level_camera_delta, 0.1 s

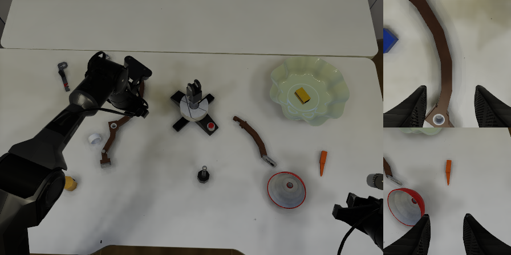R 324 635 107, 9 82 56, 98 2 -19, 27. L -166 785 382, 0 99 16, 81 9 -59, 41. Camera 863, 0 93 38, 100 0 0

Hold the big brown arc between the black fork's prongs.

R500500500500500500501 L493507497496499502499
